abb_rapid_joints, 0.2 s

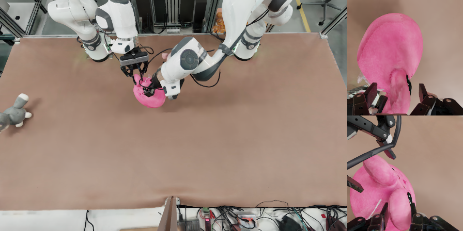R joints 8 -18 38 -142 -11 146 35, 386 -168 284, 40 3 -91, 34 -93 12, 33. L joints -35 29 -17 -87 -26 129 -102, 437 -108 290, -18 -54 -82, 93 -36 3, 66. Camera 869 28 1056, -34 -1 -94, 0 100 -1
T_ROB_R: MoveAbsJ [8.2,-18.2,38.2,-142.1,-11.0,146.2,35.2], vmax, fine, tool0;
T_ROB_R: g_MoveTo 33.3;
T_ROB_L: MoveAbsJ [-35.4,28.7,-17.3,-87.3,-26.1,128.6,-102.4], vmax, fine, tool0;
T_ROB_L: g_MoveTo 66.0;

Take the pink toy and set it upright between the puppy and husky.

T_ROB_R: MoveAbsJ [8.2,-18.2,38.4,-141.9,-10.9,146.2,35.6], vmax, fine, tool0;
T_ROB_R: g_MoveTo 0.2;
T_ROB_L: g_MoveTo 68.4;
